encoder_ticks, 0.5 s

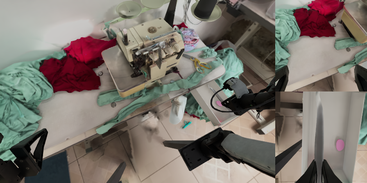R joints -69 78 37 -44 -16 -72, 117 -409 33, 28 2 -96, 6 -100 0, 11. L joints 22 54 63 -57 30 29, 257 241 271, 71 -26 -65, -33 -94 1, 98. Camera 141 6 548, 34 -15 -93, -42 -91 -1
1261,2935,2465,1551,1870,1232,11,2293,2668,2761,1395,2389,2382,98

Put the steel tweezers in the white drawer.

1278,3062,2381,1763,1889,1260,0,2293,2668,2761,1395,2389,2382,98
